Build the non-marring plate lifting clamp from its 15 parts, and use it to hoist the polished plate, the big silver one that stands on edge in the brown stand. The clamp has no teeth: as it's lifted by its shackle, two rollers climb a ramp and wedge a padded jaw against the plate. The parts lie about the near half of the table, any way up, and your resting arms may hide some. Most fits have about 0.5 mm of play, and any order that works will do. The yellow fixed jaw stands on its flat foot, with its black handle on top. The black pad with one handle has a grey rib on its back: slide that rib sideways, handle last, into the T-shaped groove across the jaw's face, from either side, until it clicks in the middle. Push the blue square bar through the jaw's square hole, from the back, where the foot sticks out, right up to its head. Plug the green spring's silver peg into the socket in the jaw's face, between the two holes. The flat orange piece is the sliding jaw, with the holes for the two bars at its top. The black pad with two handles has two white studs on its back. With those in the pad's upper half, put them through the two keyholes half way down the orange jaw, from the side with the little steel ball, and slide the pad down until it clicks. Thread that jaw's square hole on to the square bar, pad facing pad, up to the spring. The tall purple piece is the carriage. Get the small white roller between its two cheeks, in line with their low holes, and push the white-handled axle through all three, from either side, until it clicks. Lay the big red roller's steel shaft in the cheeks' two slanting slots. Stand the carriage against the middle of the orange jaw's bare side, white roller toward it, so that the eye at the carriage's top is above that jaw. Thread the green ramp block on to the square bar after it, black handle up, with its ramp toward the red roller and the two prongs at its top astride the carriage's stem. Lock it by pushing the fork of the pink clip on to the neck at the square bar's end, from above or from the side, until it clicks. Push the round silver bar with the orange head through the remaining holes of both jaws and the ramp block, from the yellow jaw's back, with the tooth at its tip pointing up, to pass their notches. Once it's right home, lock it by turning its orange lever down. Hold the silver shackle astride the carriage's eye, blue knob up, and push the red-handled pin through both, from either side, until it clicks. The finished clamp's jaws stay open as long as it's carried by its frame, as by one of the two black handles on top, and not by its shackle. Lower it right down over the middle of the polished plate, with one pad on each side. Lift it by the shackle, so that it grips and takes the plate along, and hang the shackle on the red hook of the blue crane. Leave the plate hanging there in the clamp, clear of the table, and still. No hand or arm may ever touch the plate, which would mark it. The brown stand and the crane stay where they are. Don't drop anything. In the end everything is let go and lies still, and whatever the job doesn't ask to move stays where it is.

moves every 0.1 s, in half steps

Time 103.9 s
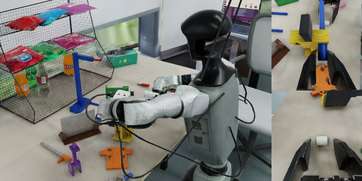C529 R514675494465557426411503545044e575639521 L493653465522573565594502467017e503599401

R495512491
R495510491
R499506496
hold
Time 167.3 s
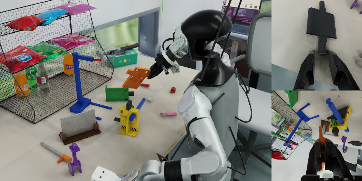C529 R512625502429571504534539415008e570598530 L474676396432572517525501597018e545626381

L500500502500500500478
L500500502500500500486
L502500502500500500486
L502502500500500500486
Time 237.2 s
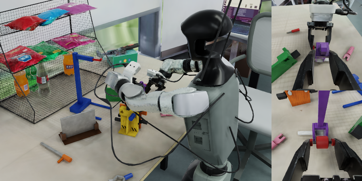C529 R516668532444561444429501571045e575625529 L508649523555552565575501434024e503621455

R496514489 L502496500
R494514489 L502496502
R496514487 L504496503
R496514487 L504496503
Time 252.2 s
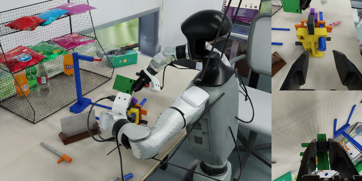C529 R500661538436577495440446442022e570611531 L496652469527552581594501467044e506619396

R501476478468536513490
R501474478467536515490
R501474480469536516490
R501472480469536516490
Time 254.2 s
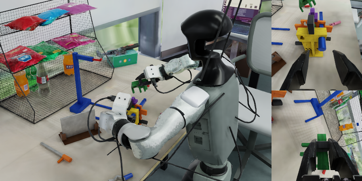C529 R505646526415550518473431567022e584620530 L496652469527552581595501467044e506619396

R506488487465528515490
R508492487465526515490
R508492489466526513490
R507494493468528513490
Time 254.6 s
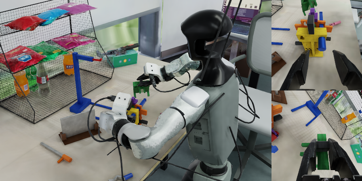C529 R505645524415548521489444582022e583626528 L496652469527552581595501467044e506619396

R508494489466526513490
R511500494466528511490
R511498494466526511490
R509500493466526511490e495530481
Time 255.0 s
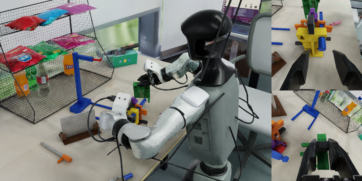C529 R506644522415547526509465593022e578636523 L496652469527552581595501467044e506619396

R511506496464528509490e502522486
R510508489460526510490
R506508487460526512490
R508508489460526510490
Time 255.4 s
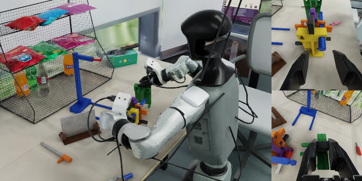C529 R506645521417548530526486595022e577640520 L496652469527552581595501467044e506619396

R506508489460526510490
R504510486473516506490
R502510484485508504490
R500510484494504501490
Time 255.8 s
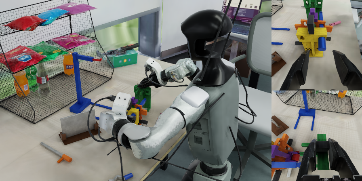C529 R506646519419549531536500593022e576644517 L496652469527552581595501467044e506619396

R499514478
R499512480496502501490
R500510484
R502506488
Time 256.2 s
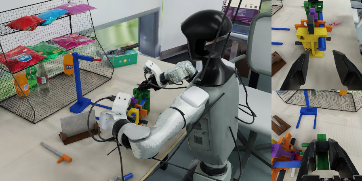C529 R505648517419550531537502593022e575645515 L496652469527552581595501467044e506619396

R503504490
R503502492
R503502492
R503502492
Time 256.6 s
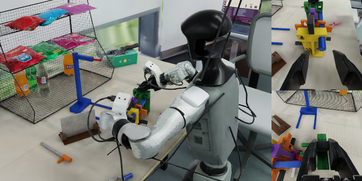C529 R505648517419550531537502593022e575646515 L496652469527552581595501467044e506619396

R503502492
R503500494
hold
hold
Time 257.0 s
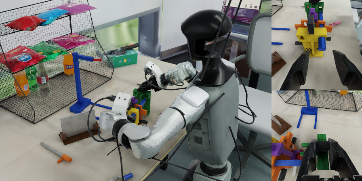C529 R506648516419549531537503593022e576646515 L496652469527552581595501467044e506619396

hold
hold
R498502498 L504508511500500498490
R499502496 L508512517500500498490
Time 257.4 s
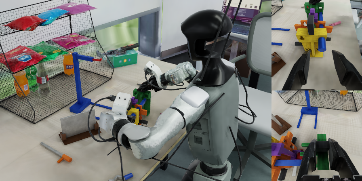C529 R506648516419549531537503593022e576646514 L496652469528551581595501467040e506619396

R499504494 L509516522500500498494
L506514513
R499502496 L506512511
R497502495 L504510511
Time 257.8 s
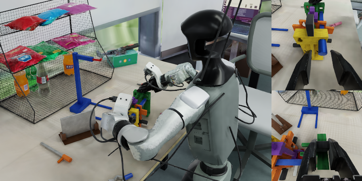C529 R506649515419550530537503593022e576647514 L497654472528551582595500468035e505622398

R497504495 L506510513
R497504495498500502490 L506510515
R497504493 L506512515
R497502493 L506508511
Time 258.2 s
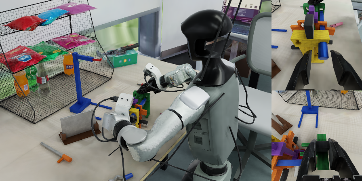C529 R505650514419549531537504593022e575647513 L498656475528551582595500468035e505624399

R499500496 L503506505
L502502502
hold
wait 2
L502502502500502500491
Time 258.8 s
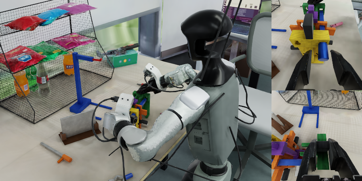C529 R505650514418549530537504593022e575647513 L499656475528551582595500468033e504624399

L502500502500500500491
L500500500500500500495
hold
hold
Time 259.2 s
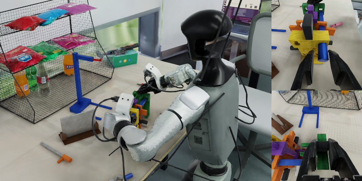C529 R505650514418549530537504593022e575647513 L499656475528551581595500467026e504624399

hold
L500500500500500500495
L500500500500500500495
hold
hold
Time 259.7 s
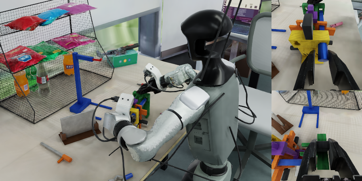C529 R505650514418549530537504593022e575647513 L499656475528551581595500467022e504624399

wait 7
L500500500500500500495
L500500500500500500495
hold
hold
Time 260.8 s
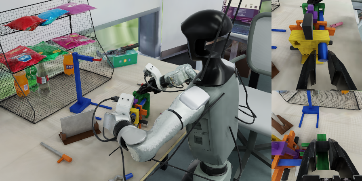C529 R505650514418549530537504593022e575647513 L499656475528551581595500467018e504624399

hold
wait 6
L500500500500500500483
L500500500500500500483
L500500500500500500484
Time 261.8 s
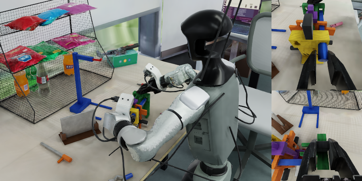C529 R505650514418549530537504593022e575647513 L499656475528551581595500467017e504624399

L500500500500500500484
L500500500500500500484
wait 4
R498502500
R498502498
R497502495
R497502495
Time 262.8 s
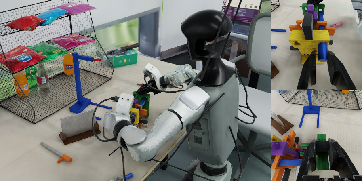C529 R505650513418549530537504593022e575648512 L499656475528551581595500467017e504624399

R497502493
R497502491
R496502489
R494502485
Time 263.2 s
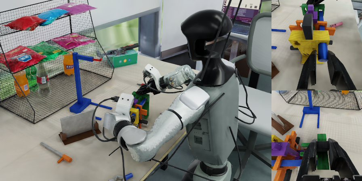C529 R504650512418549531538504593022e574648512 L499656475528551581595500467017e504624399

R494502485
R494502485
R494502485
R493502481
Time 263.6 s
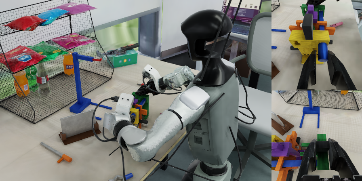C529 R504650512419549533539502592022e573648511 L499656475528551581595500467017e504624399

R500500500500500500490
R500500500
R503500507
hold
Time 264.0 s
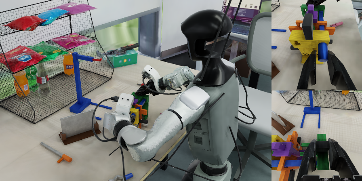C529 R504650511419549532539503592022e573648511 L499656475528551581595500467017e504624399

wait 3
R500498498500498498490
R499498494500494498490
R496498489500492498490
R494498487
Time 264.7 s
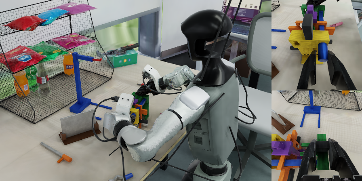C529 R504650511419549532538502593022e572648511 L499656475528551581594500467017e504624399

R492498485
R493498481
R494500485
R496500487
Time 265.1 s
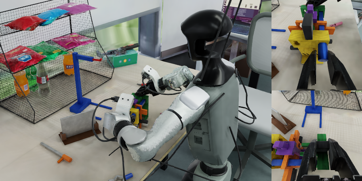C529 R503650509419550531537502593022e571648511 L499656475529551581594500467017e504624399

R495498491
R497498493
R497498493
R497500493
R497500493
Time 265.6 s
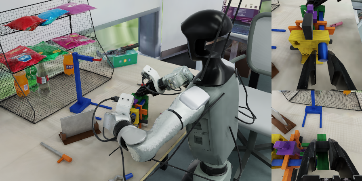C529 R503650509419550531537502593022e571648510 L499656475528551581594500467017e504624399

R497500495
hold
hold
hold
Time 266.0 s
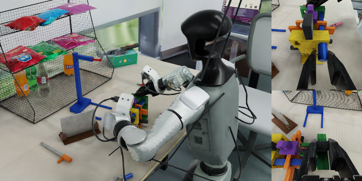C529 R503650508418550530536502593022e571648510 L499656475528551581594500467017e504624399

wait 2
R499500496
R497500493
R497500493
R497500491
R497500491
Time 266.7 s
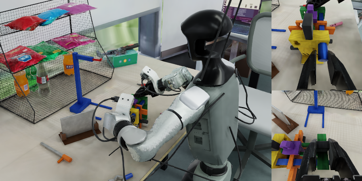C529 R502650507418550530536502593022e570649510 L499656475528551581594500467017e504624399

R496500489
R496500489
R496500489
R496500489
